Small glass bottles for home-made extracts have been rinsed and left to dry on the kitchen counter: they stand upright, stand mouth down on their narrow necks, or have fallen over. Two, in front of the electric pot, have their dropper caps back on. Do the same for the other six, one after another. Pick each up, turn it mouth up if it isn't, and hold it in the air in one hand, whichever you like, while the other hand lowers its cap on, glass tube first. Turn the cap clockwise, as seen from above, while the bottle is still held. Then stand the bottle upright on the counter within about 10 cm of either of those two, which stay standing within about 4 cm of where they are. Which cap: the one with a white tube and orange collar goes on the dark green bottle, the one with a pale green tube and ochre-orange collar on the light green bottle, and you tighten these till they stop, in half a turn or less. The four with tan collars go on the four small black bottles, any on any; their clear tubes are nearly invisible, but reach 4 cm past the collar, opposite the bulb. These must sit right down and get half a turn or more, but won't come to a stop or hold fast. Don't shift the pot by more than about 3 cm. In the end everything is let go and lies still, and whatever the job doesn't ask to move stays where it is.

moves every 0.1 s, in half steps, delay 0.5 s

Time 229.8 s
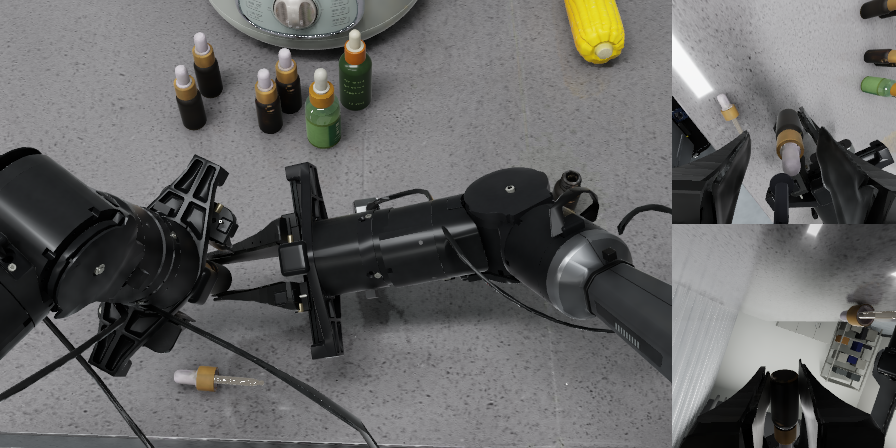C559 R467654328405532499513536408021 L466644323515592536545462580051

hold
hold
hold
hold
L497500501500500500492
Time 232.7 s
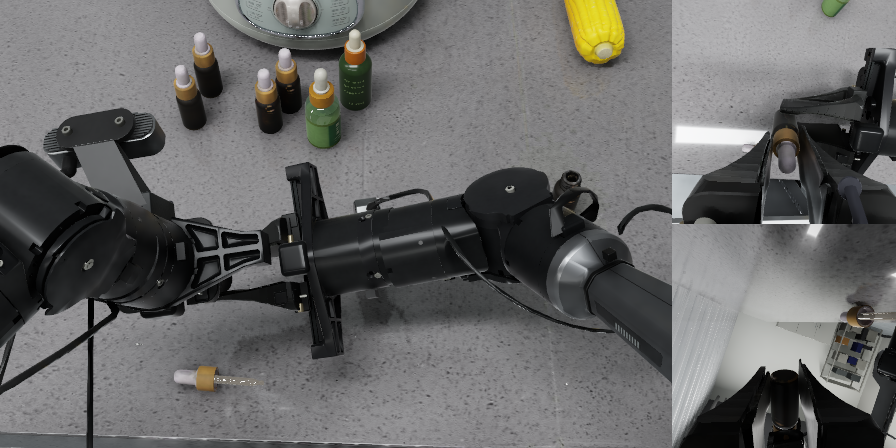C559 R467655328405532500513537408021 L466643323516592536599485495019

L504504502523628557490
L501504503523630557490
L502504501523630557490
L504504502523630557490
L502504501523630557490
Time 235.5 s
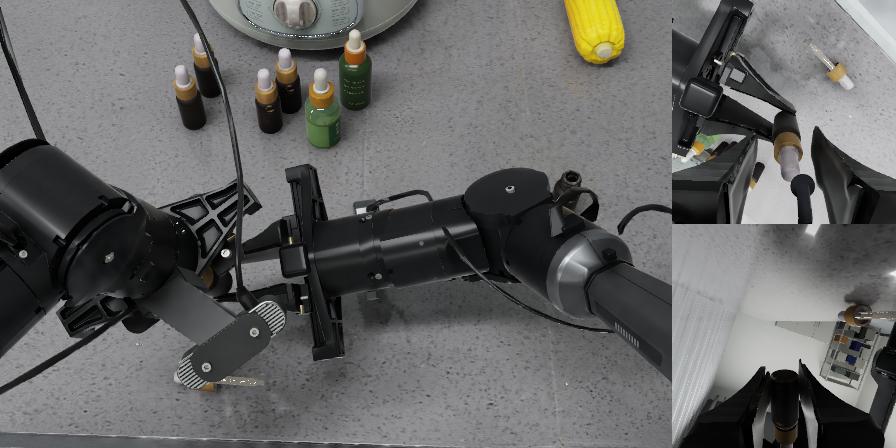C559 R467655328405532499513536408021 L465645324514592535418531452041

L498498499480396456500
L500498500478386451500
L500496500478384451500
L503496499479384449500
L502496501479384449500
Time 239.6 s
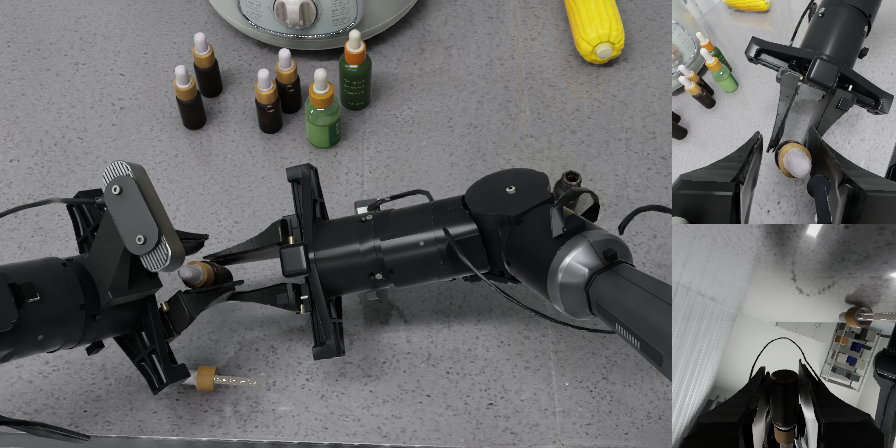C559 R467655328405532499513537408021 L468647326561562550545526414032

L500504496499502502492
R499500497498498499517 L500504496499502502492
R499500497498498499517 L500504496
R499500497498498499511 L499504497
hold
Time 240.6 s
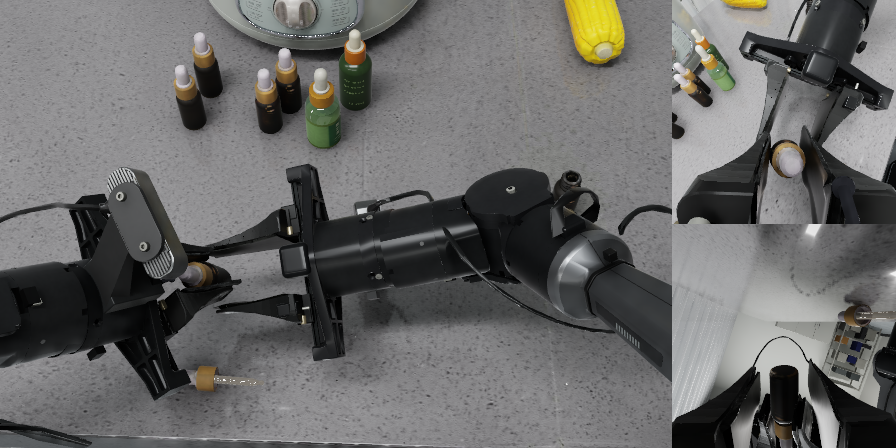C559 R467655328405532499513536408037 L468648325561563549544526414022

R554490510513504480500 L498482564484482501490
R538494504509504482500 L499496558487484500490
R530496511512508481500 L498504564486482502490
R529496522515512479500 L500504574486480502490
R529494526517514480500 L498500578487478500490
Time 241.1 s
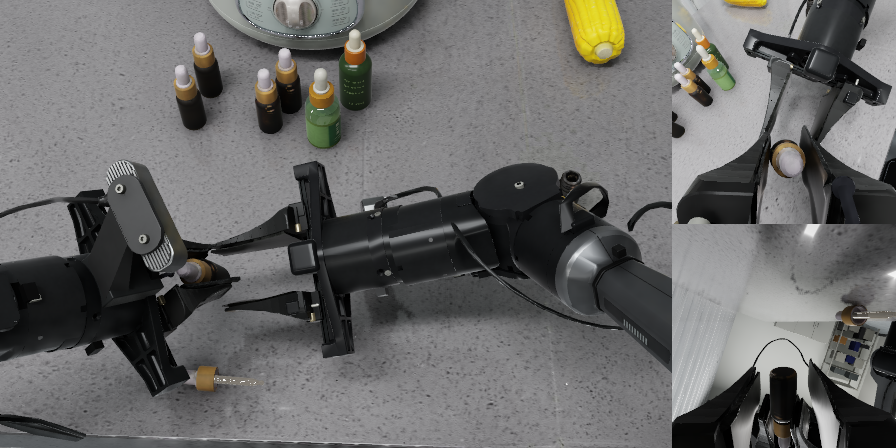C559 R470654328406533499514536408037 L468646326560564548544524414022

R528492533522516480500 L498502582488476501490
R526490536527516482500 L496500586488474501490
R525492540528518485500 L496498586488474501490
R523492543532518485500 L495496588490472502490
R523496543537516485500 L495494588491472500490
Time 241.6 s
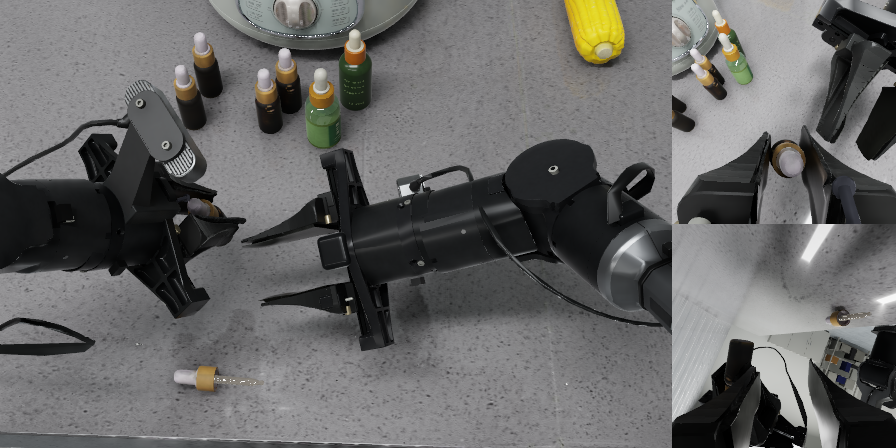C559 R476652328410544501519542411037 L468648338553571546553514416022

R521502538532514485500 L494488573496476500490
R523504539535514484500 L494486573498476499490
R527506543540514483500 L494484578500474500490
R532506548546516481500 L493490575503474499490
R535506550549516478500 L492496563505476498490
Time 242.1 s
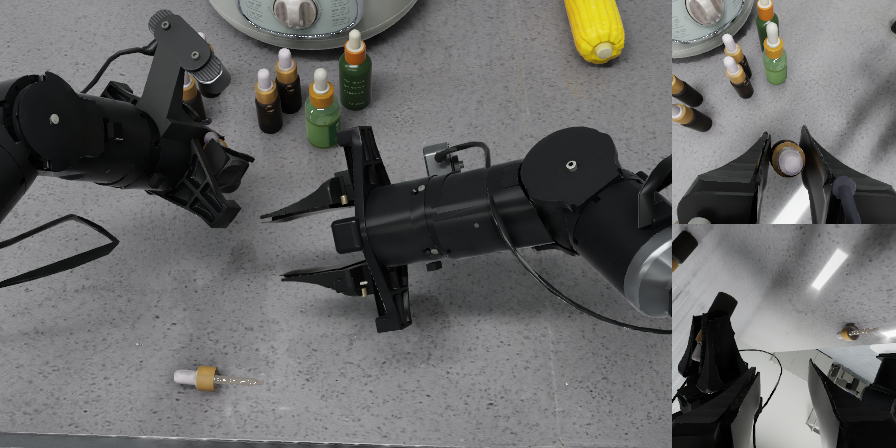C559 R480648332415551515518554418037 L469653355544579544566505425022

R540506550550516476500 L491500543507484499490
R541504551549516476500 L494498529512490499490
R546506551547518475500 L496486521514496498490
R549506548546518472500 L495478518517496498490
R553508545545518469500 L497472514517498498490
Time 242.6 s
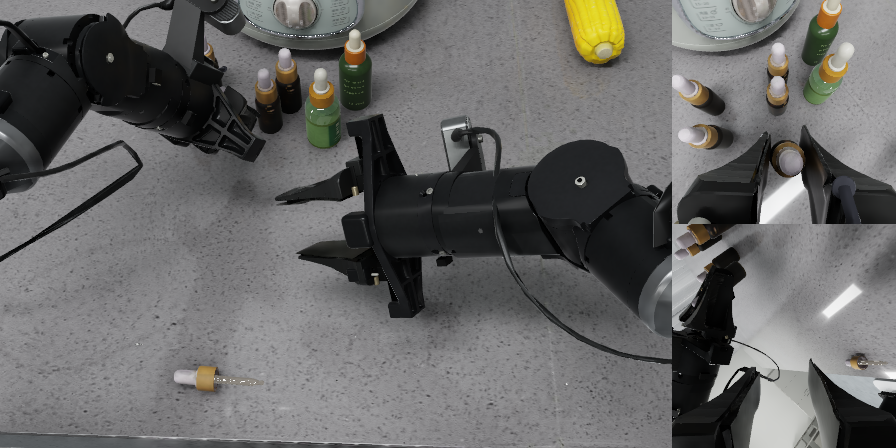C559 R484647336420553529521570431037 L469659370535583542577500436022

R556508545544518467500 L497466514517498498490
R559510542543518464500 L497466510514498498514
R563510539543518461500 L498464508514500498513
R568510538541518460500 L499464506513500497509
R572510535538518457500 L499460511514500498500
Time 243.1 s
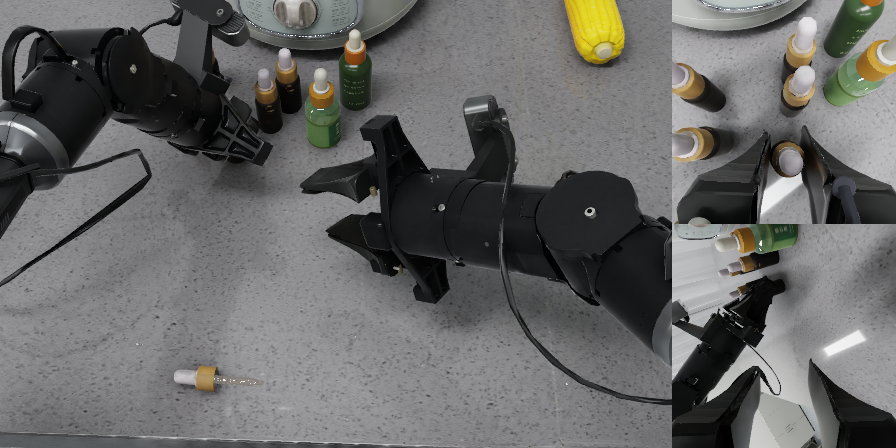C559 R489648341429552547529583452037 L468667373532585542580499440022

R574510531537518454500 L494438503515498497500
R577510529535518453500 L488422494513498497500
R577510526533516449500 L480408478510500498500
R578510524531514449500 L475406465506502501500
R565506522526512457500 L478424468
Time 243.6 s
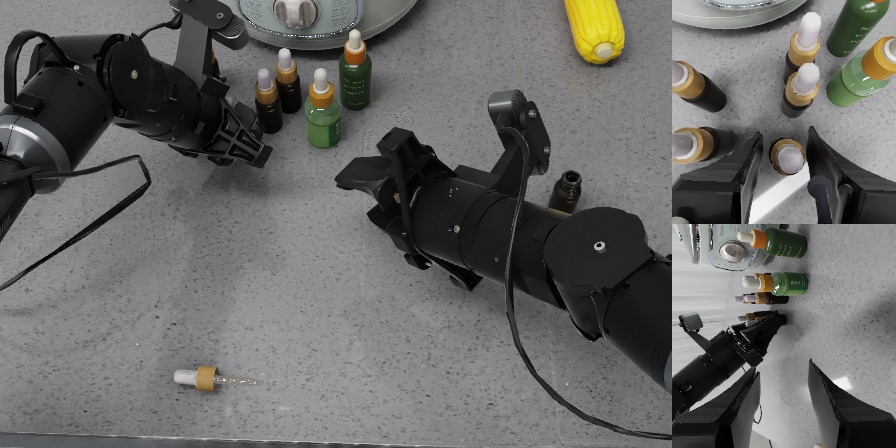C559 R497649345441551563543585471037 L468668373532585542580499441033

R569506520526512455500 L485458454500516509500
R575506516526514450500 L489486438496528516500
R587510515524516445500 L494508425493538521500
R592514514523518442500 L500516421494542520500
R594516510522518439500 L503520420494544517500
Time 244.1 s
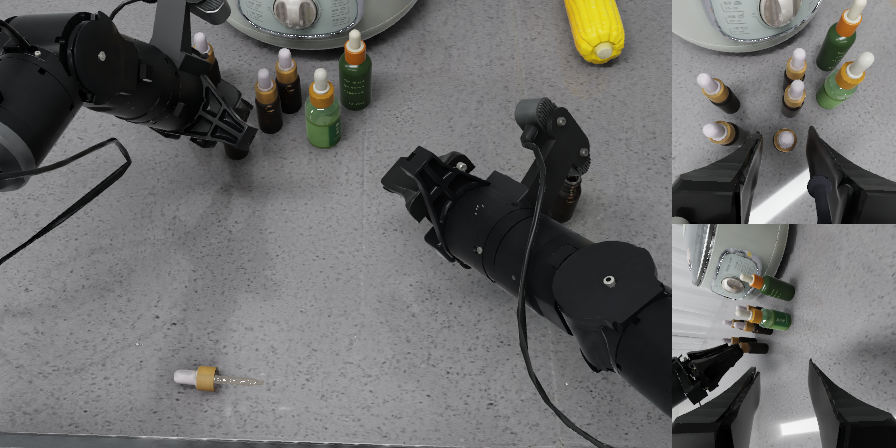C559 R507651347457552574560578481037 L466656370534582546580501440033

R595518508520518439500 L507522416493546514500
R594516506519516438500 L509524412491546513500
R594514506520516436500 L508524410491546513500
R593514503520514434500 L508524410490548511500
R593510503520514434500 L507526407490548511500
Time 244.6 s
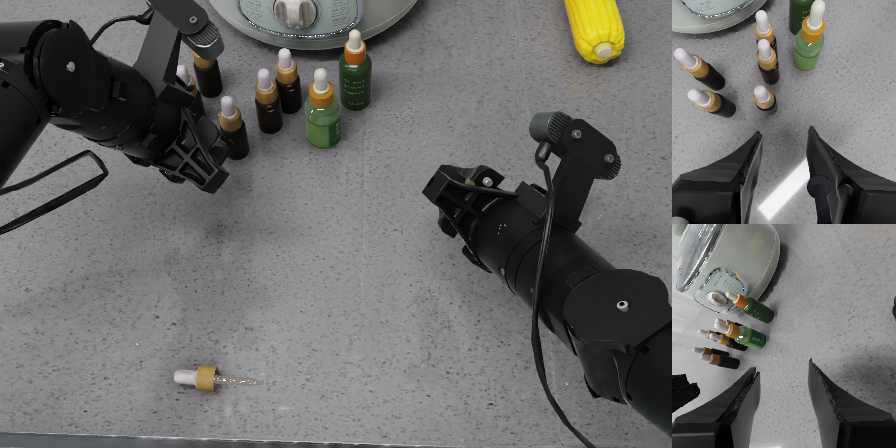C559 R516653346472552581577562486037 L463655358533587537567506426033

R588508505525512434500 L505528403488548510500
R584504507527510435500 L504528401486550509500
R567504510533506440500 L502528404486548506500
R547500513534500448500 L502524413487542504500
R533492515535498458500 L503522425487534503500
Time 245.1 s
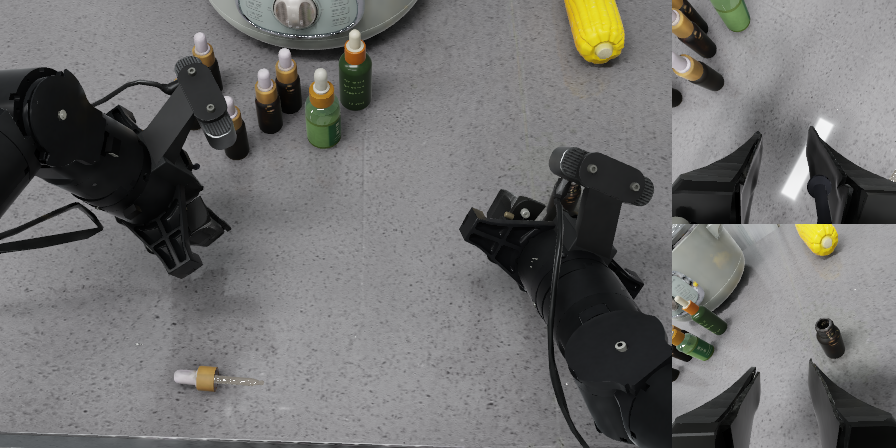C559 R530659344494553585591538482037 L463659342534591523540508409033

R523480516531498466500 L503518445487524503500
R512476515532494474500 L503516450486520502500
R504474513532492476500 L502516452486518502500
R502474514532490476500 L503518450486518502500
R500470513532490478500 L504516453486516502500
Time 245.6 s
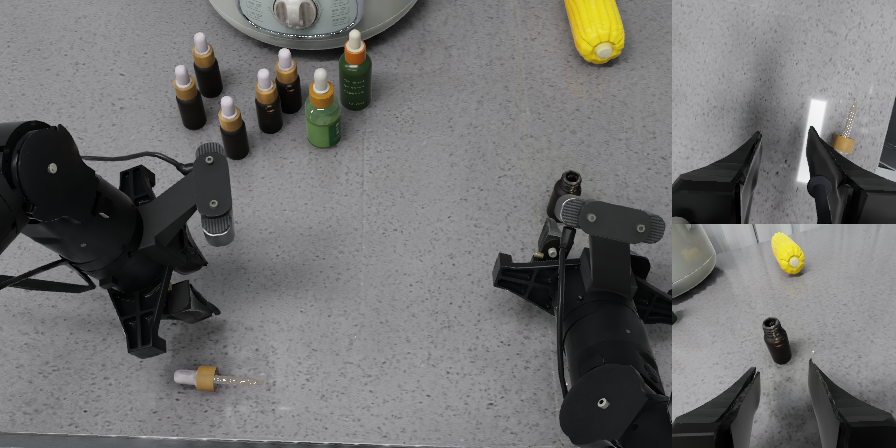C559 R540665342509546588598513483037 L462662327535593510512507401033

R497468514532492481500 L503516454486516502500
R497466514532492483500 L503516454486514502500
R497466514532492483500 L503516454484514501500
R495464513532490483500 L503516454484514501500
R497462514531492484500 L504514462484512501500
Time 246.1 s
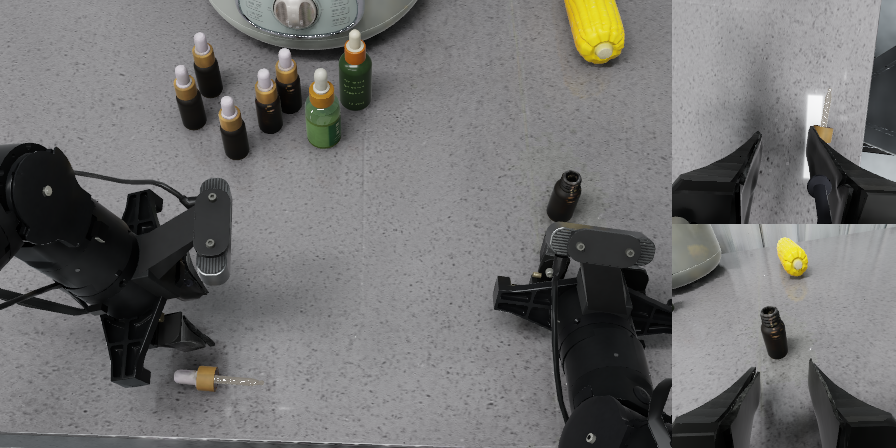C559 R540668341508540591599507488037 L462663322535594506501506400033

R499462515530494486500 L503512468486508502500
R500460513528496485500 L504512471486506502500
R500460513527496487500 L503512472487506500500
R502460514527496487500 L503514472486506502500
R503460515527496487500 L503514472486504502500
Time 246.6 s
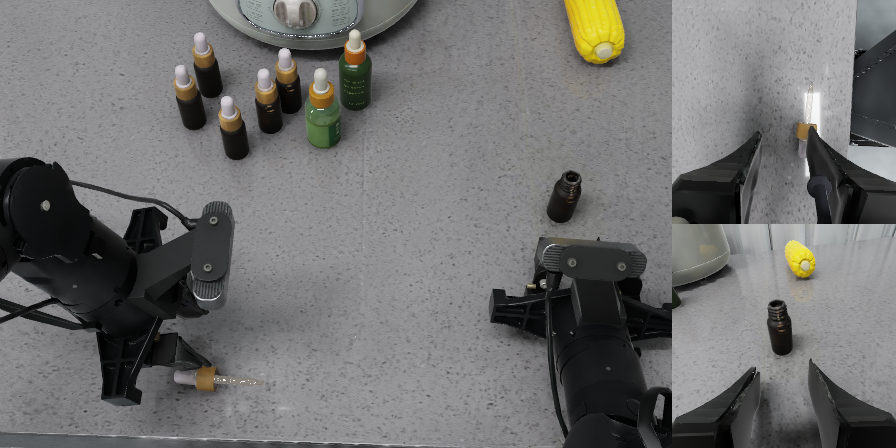C559 R539669341506537593600505492037 L461664318535594503494506400033

R502458514526498489500 L502510479488502501500
R503458513524500492500 L503510486491502500500
R506462510521502495500 L502508492494502499500
R507468508517502498500 L502506496
R506476505513502497500 L501504498
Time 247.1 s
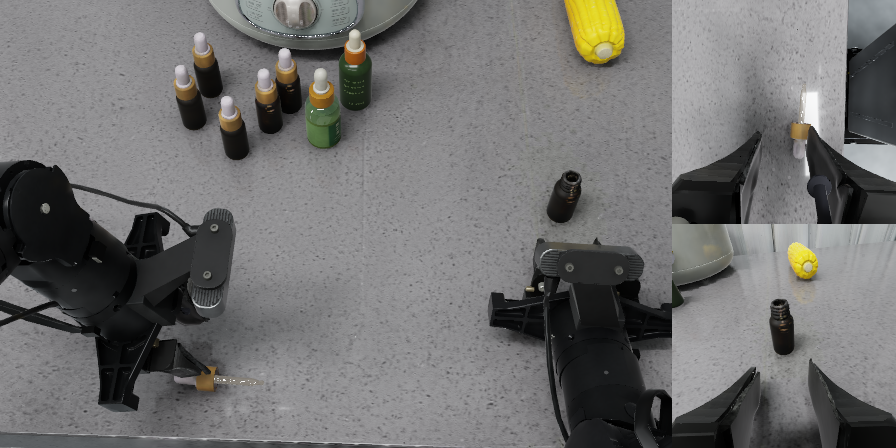C559 R539669341505535593600503493037 L461664317535594501492504400033

R504484505507502499500
R504492502
R502496501
hold
hold
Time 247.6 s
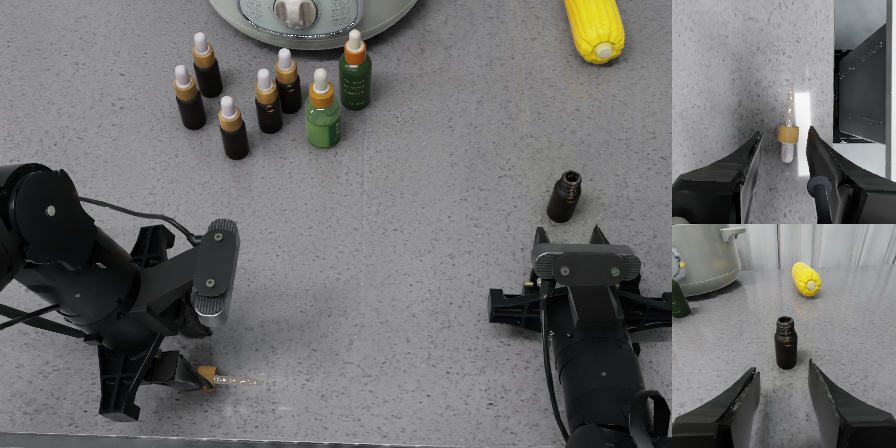C559 R538665342504527596600500495037 L462665315535594497491500400033

hold
R502506517 L500512500
R504512531 L503522499
R504512536 L504524500
R502508535 L505522503
R502504530 L506518505
R503502529 L506516505
R502500526 L504514505
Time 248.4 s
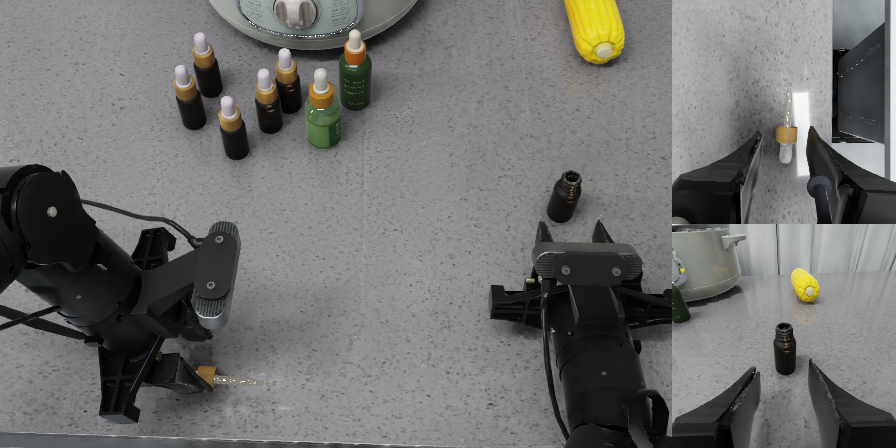C559 R539665343505526596600499495037 L462666314535594495490498401033

R502496519 L503510506
R502496517 L503508506
R503496520 L504510505
R504498522 L504512505
R503496520 L504510505
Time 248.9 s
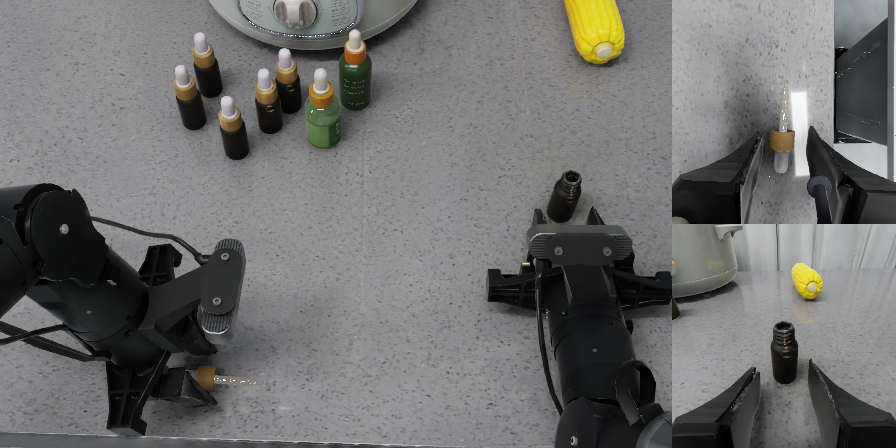C559 R539668349505526596600498495037 L462671313535594494490498401033

R503496513 L503506506
R503496508 L502502505
R503496506 L502500505
R503496506 L502500505
R503498506 L502500505
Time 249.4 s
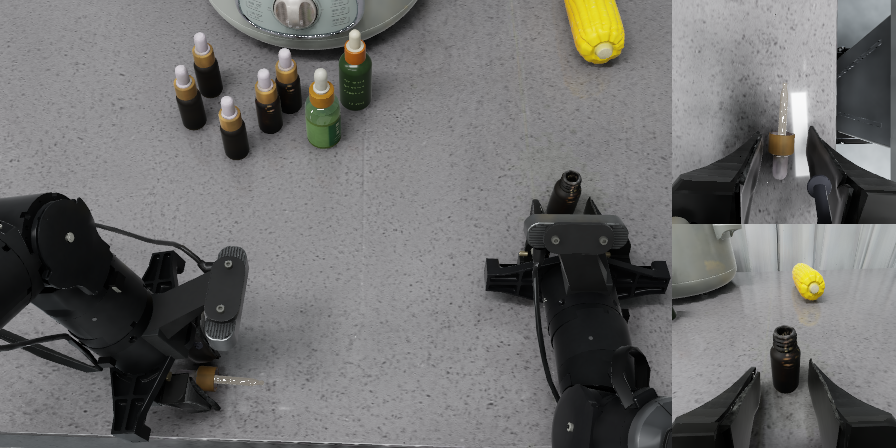C559 R539669352505526597600499495037 L463673313535594494490498401033

R502498505
R501496503
hold
hold
hold
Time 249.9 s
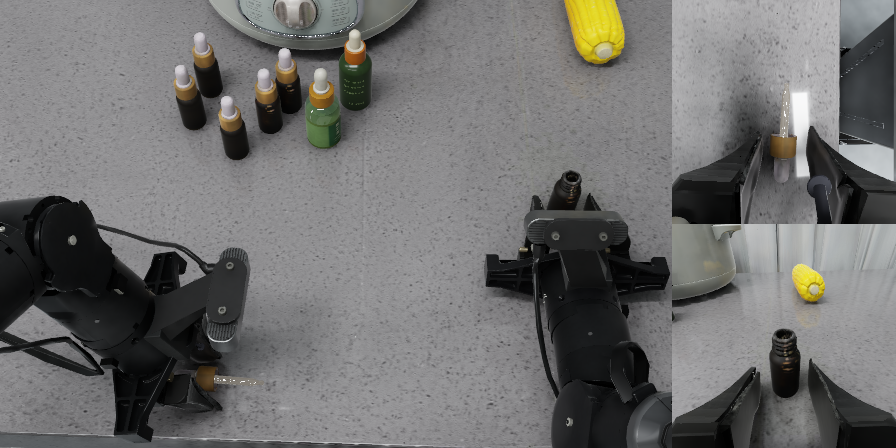C559 R539669352505525597600499495037 L463673313535594495490499400033

R500498500503500499492 L500500500499500502492
R500498500503500499492 L500500500499500502492
R500498500503500499485 L500500500500500500485
R500498500503500499485 L499498502502500501485
R500498500500500500485 L499498502502500501487
R500500500500500500487 L499498502500500500488
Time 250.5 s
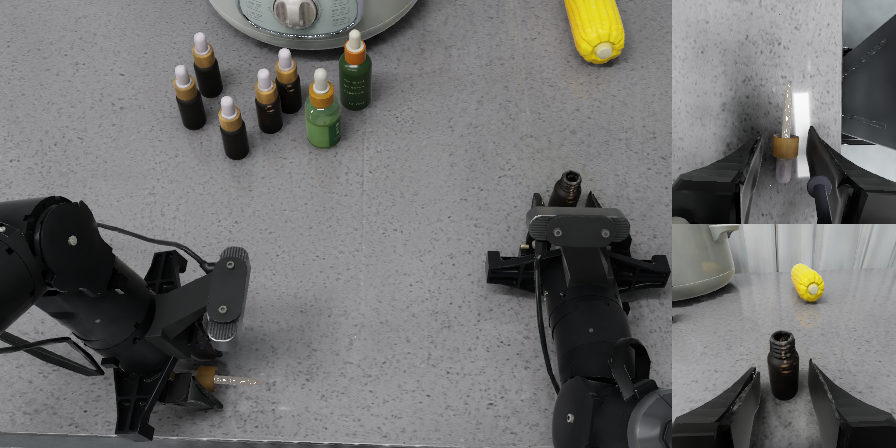C559 R540669353505526597600500495035 L463673313535594496490499400032

R501500498500500500492 L499498502500500500492
R501500498500500500492 L497500501502500501492
R500486500500500500492 L500472500500496500492
R500470500 L502446501498494499490
R497458496501496498490 L510438498492482494490
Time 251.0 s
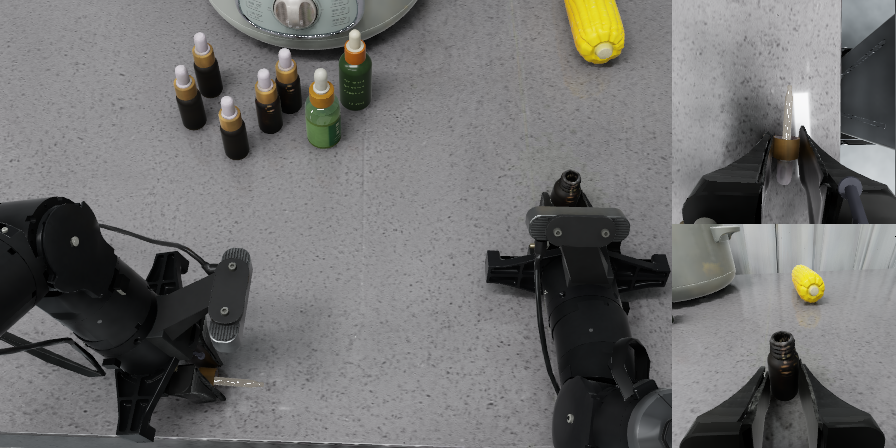C559 R539669353505525597600500495021 L463673313535594496490499401019

R494454495503494499490 L514442494487470491490
R488458492503488499490 L520456492481460488490
R484466487504482497490 L526460493481456485490
R478472482502476496490 L528462494480454483490
R476480476502476496490 L530462495478456482490
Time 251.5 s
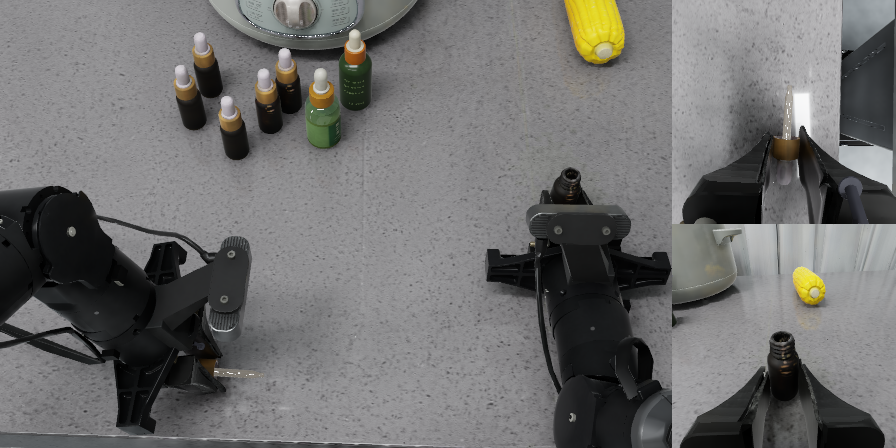C559 R539667353504525597600500496021 L464669314536593497492499400019

R474486473501474498490 L530462495476456481490
R472488472501474498490 L530460495476456481490
R472488472501474498490 L530460495476456481490
R470488471502474496490 L529460497474458480490
R473490470502474496490 L529458497474458480490
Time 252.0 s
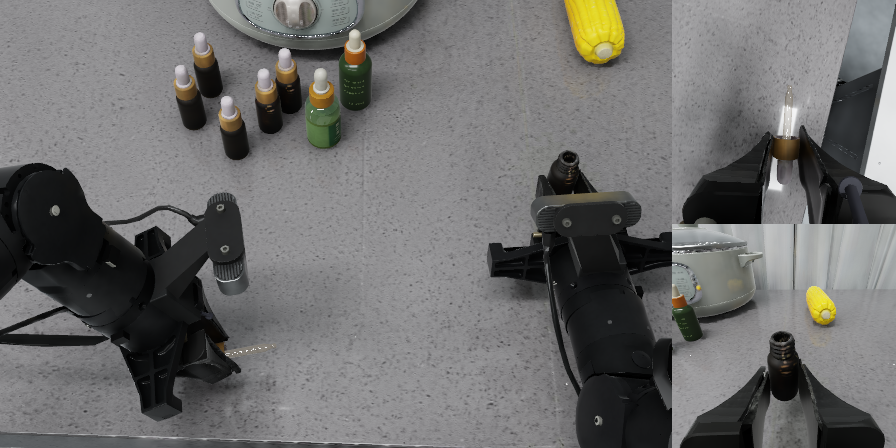C559 R536659351494522597600499506021 L467662314542591497519488402019

R474492468501474498490 L529458497473458479490
R473492470501476498490 L528458494473458479490
R472490472501476498490 L527458496470460480490
R472490472499476497490 L529456497470460480490
R474492471498476499490 L529456497468460479490
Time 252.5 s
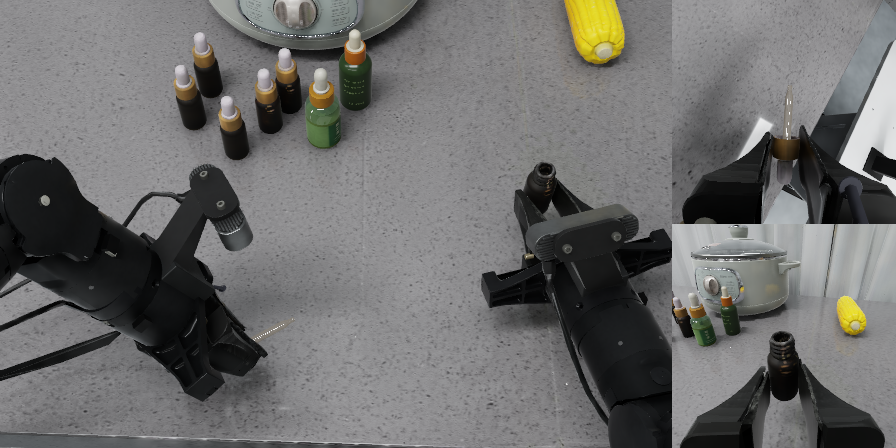C559 R530655346476519595597496525021 L473657314551586497544471415019

R474492471498476499490 L527456496468462479490
R474494473498478499490 L527454496468462479490
R475494474499478497490 L524454497468464479490
R476494476499480497490 L524452497466464478490
R478492477499480497490 L524452497465464477490
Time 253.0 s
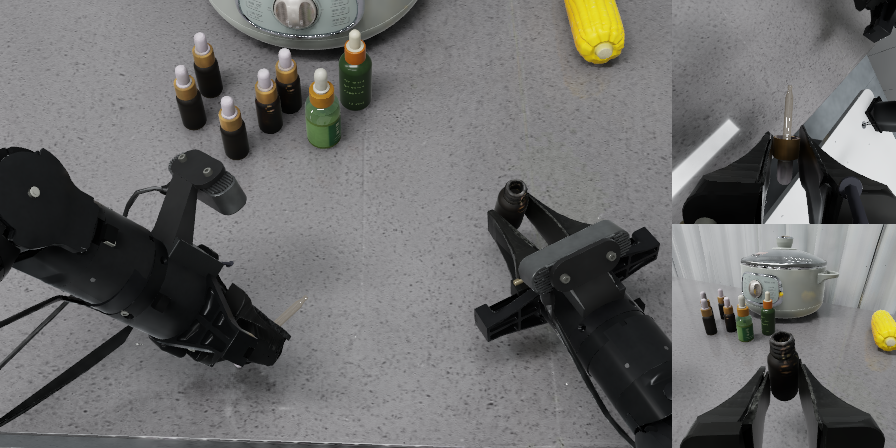C559 R523652340458517589590493544021 L477652313560580497562452437019

R477490479501480498490 L524450497465464477490
R478486482501480498490 L522450496465466477490
R476480485502480501490 L522450496465466477490
R477478488502482501490 L521448495463466476490
R479480489502482501490 L521448495463468476490
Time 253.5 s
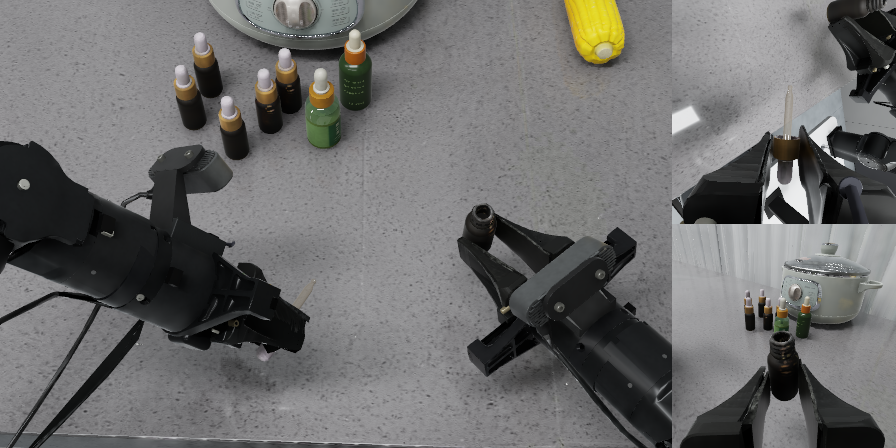C559 R516650333441518579579490561021 L482647313567574497569436467019

R480480490502482501490 L520448497463468476490
R480478492502482501490 L520448497461468475490
R480480492502482501490 L520446497460468477490
R481480493500484500490 L517446498460470477490
R483482494500484500490 L517446498458470476490
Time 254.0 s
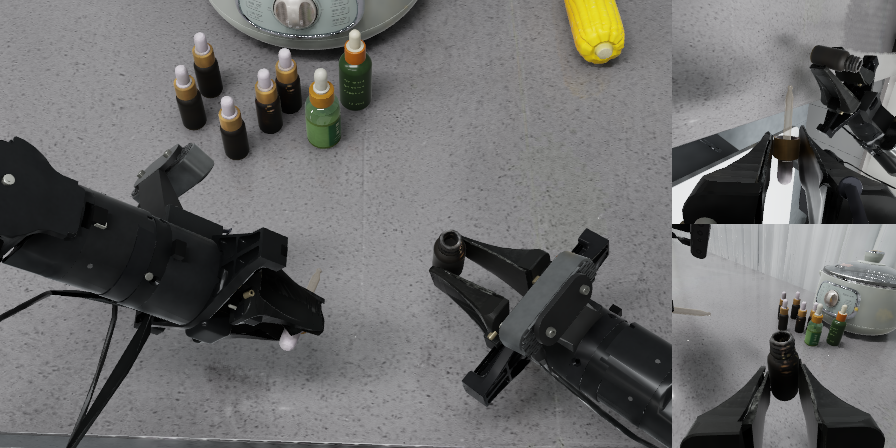C559 R510648327428520567565486574021 L485641313575566497566425500019

R484482496499486502490 L518442500459470474490
R486482497499486502490 L518438500459472474490
R485484499497486501490 L516438499458472476490
R486486502497486501490 L516438499458472476490
R485488503496486500490 L516436499456474475490
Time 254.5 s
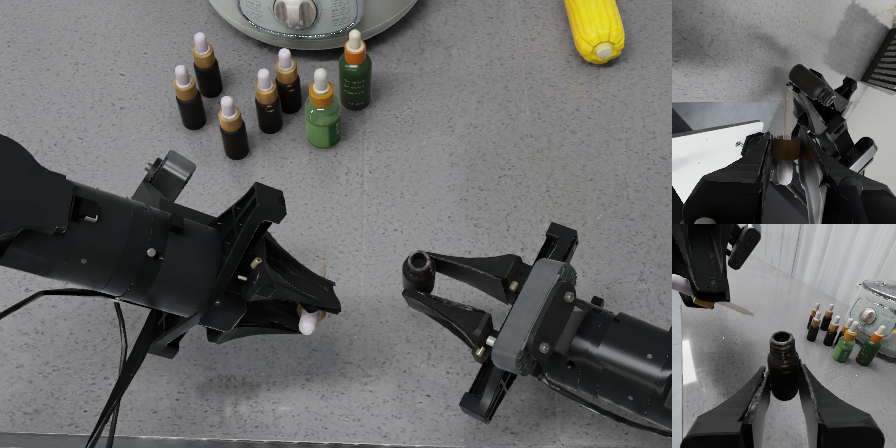C559 R504645322417521552548481585021 L488635312581558498555424533019

R487492504495488502490 L516436499456474475490
R487492507493490501490 L516434499456476475490
R491494509493492501490 L517436498456476475490
R494496512493494501490 L517440498458480476490
R495496518492500503490 L515450497468484479490
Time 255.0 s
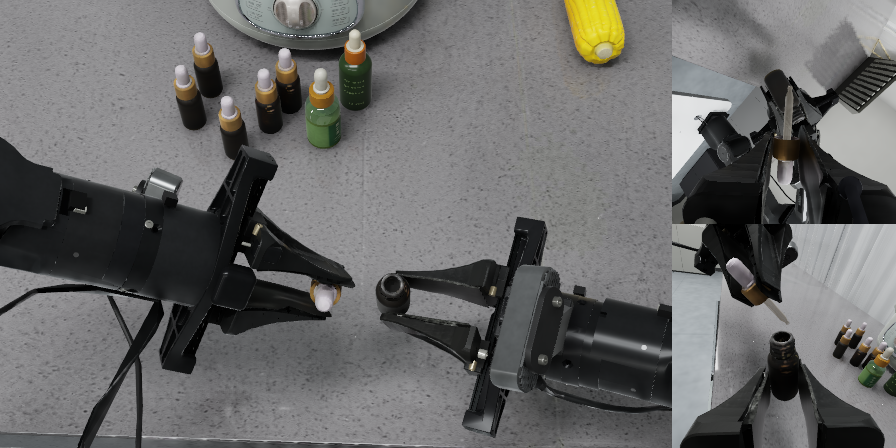C559 R499641316409522535529476593021 L490628312587550500539433563019

R500498527493508505490 L514456494469488482490
R500498534492514507490 L517458493469488482490
R501498537492518507490 L518458491468490484490
R502496539494518508490 L519458490464490483490
R502496539494518508490 L519458490460488482490
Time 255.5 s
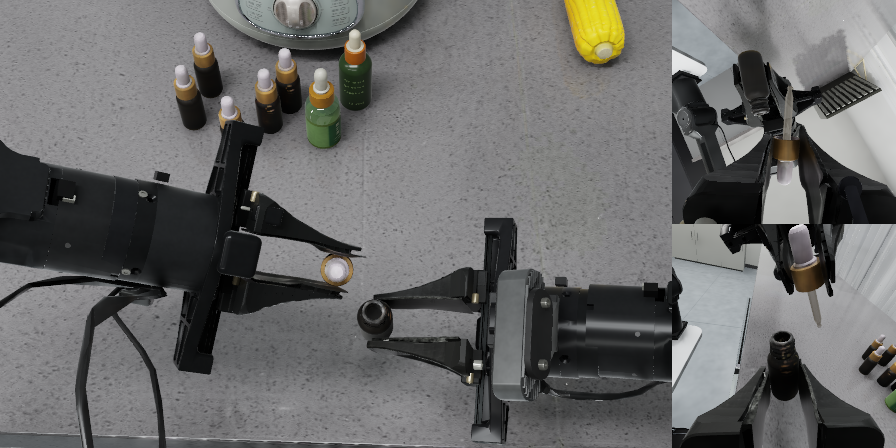C559 R496640311405527518511475596021 L492622313591542501522451584019

R501494537494518508490 L516464490466490483490
R501492528496514507490 L513468493478494486490
R502490519497510505490 L509472496489498487490
R500494509500504504490 L508474497492498489490
R501496503 L508474497495498488490
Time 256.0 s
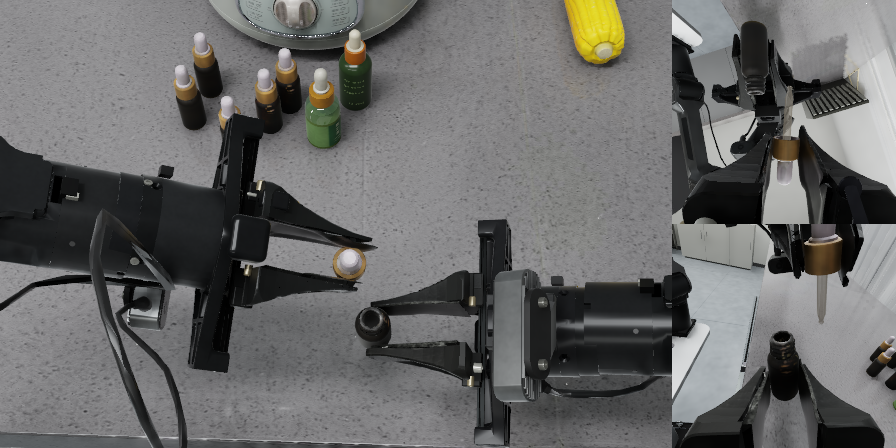C559 R496641311405528515508476597021 L494619312592539500513468594019

L506474497495498488490
L505478498496500491490
L503484499498500495490
L501490498
L501496498
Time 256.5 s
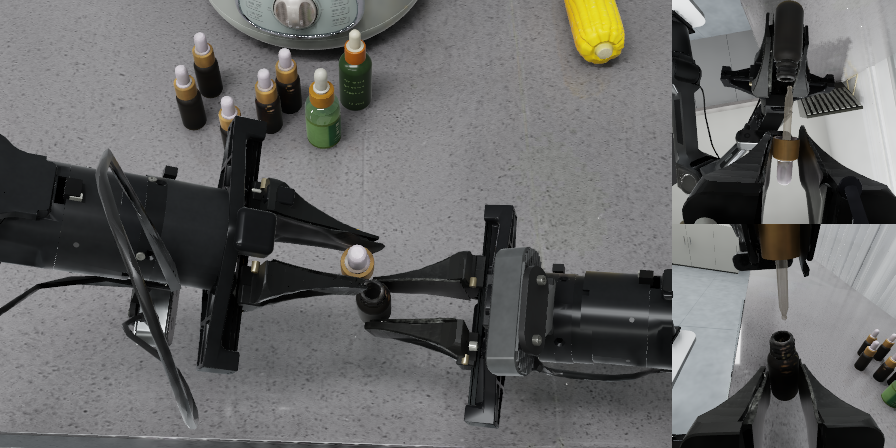C559 R496640315406525521516478596021 L495618311593536500509478597019

hold
hold
hold
hold
hold
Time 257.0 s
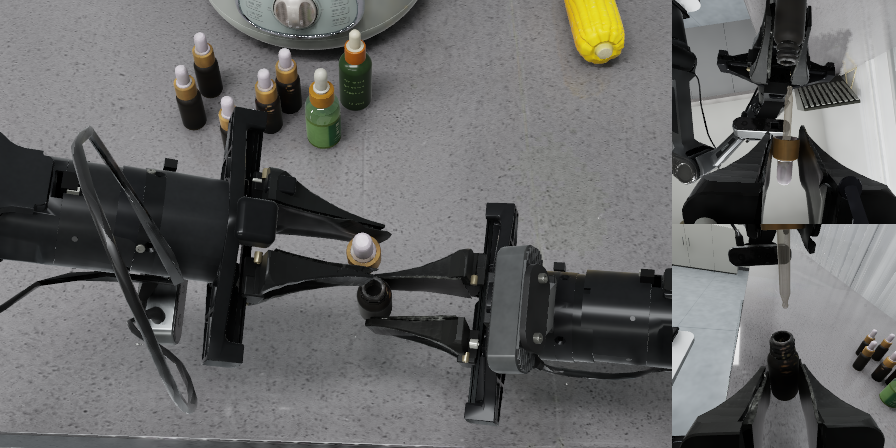C559 R496640315406525522517478596021 L496615311595532500507479598019

hold
L502506496
L502512496
L504518497503500499490
L504522497
L502518501
L501510503
L500506504
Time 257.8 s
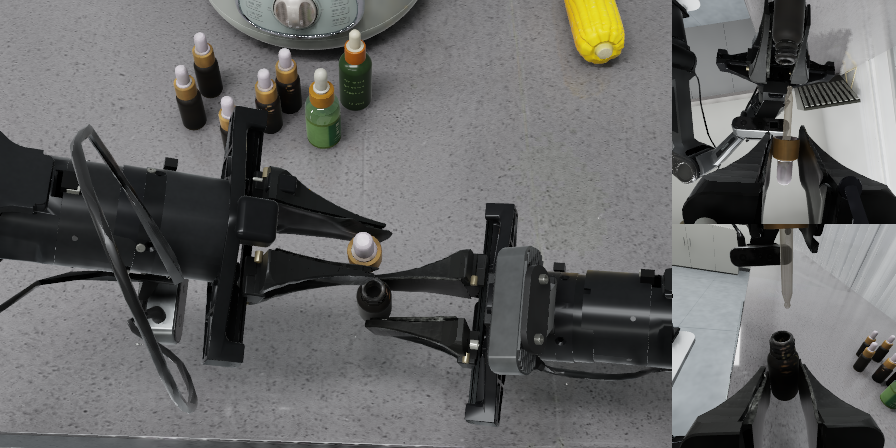C559 R496640315406525521516478596021 L496615311595532500508479598019

L498506504
L498506504
L498506504
L498504504
hold
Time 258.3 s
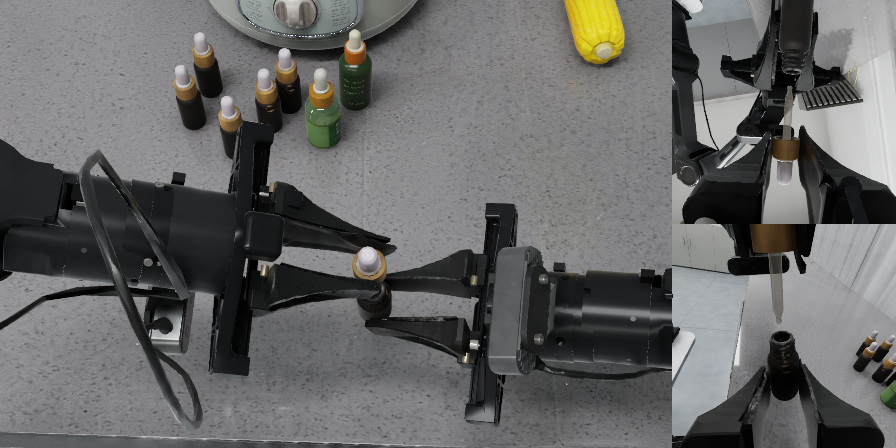C559 R496640315406525521516478596021 L497617310595532499508479597019

hold
hold
L502502501
L501504503501500503490
L501510503
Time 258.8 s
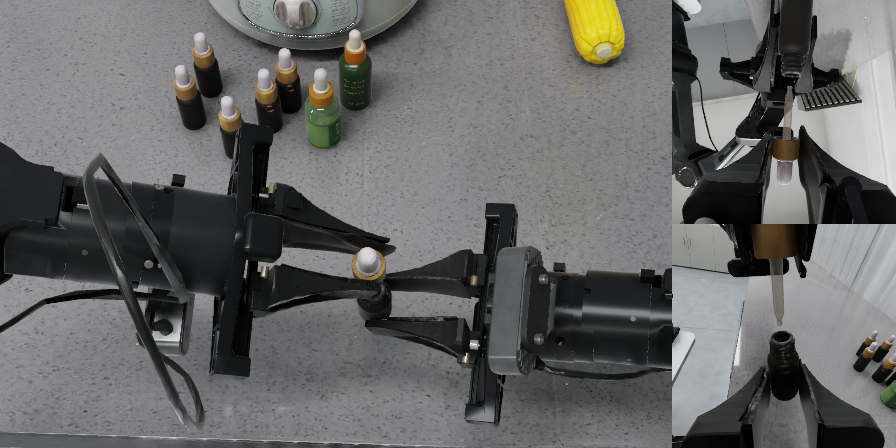C559 R496640315406525521516478596021 L497618310595532500508478597019

L501516503
L501516503
L503518504
L503520506
L503520506
L503522506
L503524506
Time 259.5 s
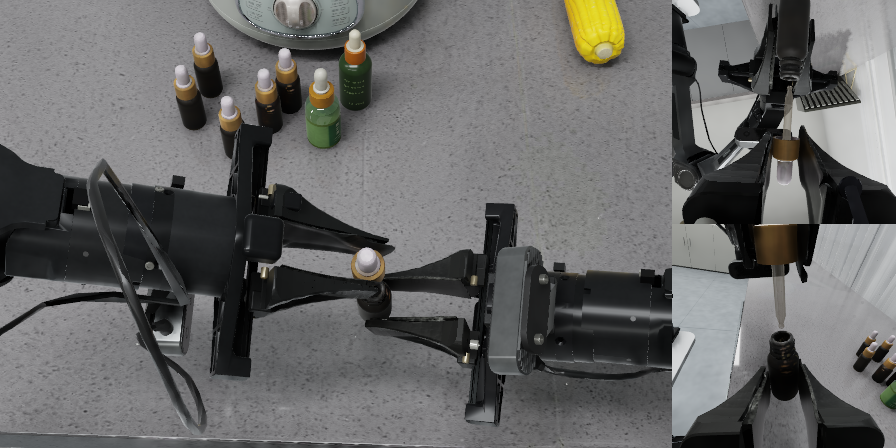C559 R496640315406525521516478596021 L497618311595532500507478597019

L503522506
L503524506
L503524506
L503522504
L503522504
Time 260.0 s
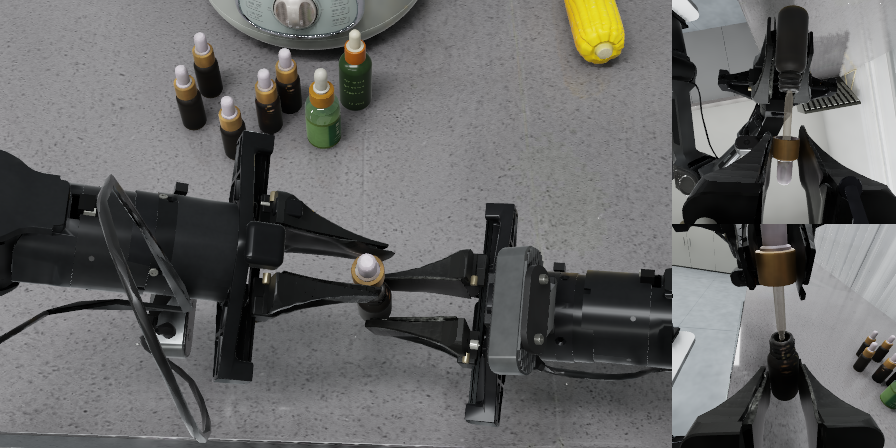C559 R496640315406525521516478596021 L497621311595533501507477597019

L503524504
L503522504
L503522504
L503522504
L503522504
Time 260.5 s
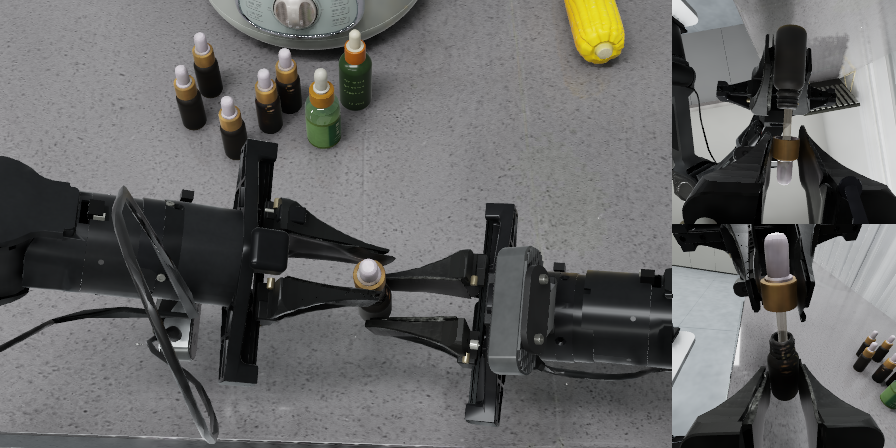C559 R496640315406525521516478596021 L497624312595533501507477597019

L503522504
L501522503
L501520503
L501522503
L500524504
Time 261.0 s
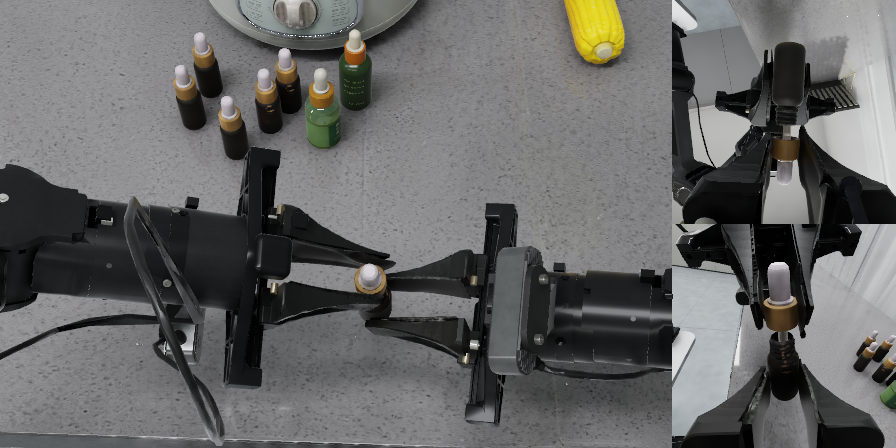C559 R496640315406525521516478596021 L497627313595533501507477597019

L500524504
L501516503
L500510500
L498508499
L498508499
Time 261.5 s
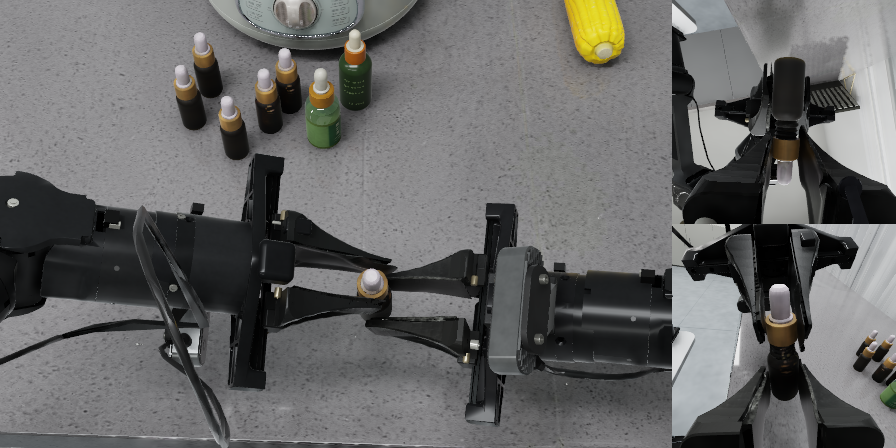C559 R496640315406525522516478596021 L497630313595533501507477597019

L498508499
L501508498
L501506498
L499506497
L499504497
R497496501
R497496501
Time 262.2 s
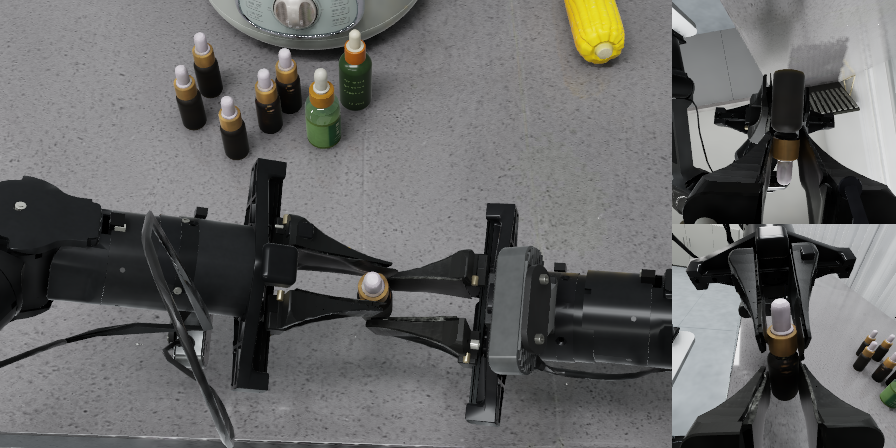C559 R497640315406525522516478596021 L498631314595533501507477597019

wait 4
L500502500500502500518
L500502500500502500518
L500502500500500500512
L499494497
L499492497
L498490499
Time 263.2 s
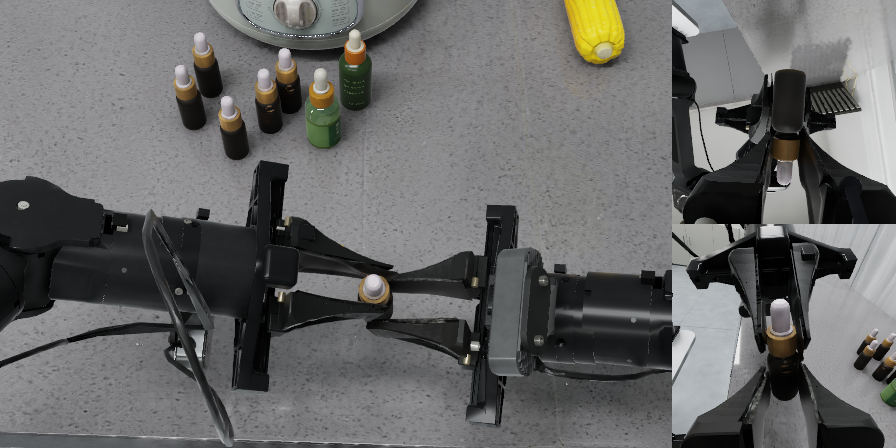C559 R497640315406525522516478596021 L498632313595533500508478597021

R496506503499504497490 L496492498508502506517
R494512503499506497490 L492494498516506513517
R491518504498510495490 L488498498523510521508
R491526504498510495490 L485500499527510525500
R489532503499512493490 L482502500530510529500
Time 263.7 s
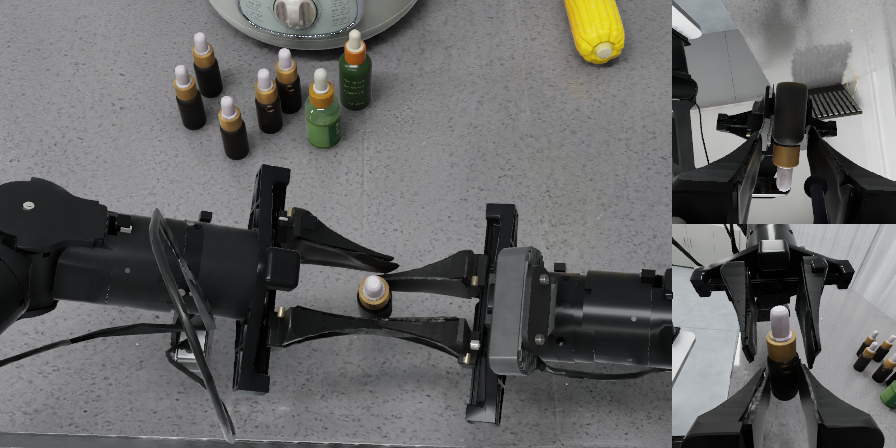C559 R496640315406525521516478596021 L498633314594533499508479597035

R490534502500510491490 L481504502531510532500
R489536503498510490490 L484506501530510533500
R490534502498510490490 L484508501530510533500
R490536502498510490490 L484512505532510534500
R490536502497510487490 L482514509532510534500
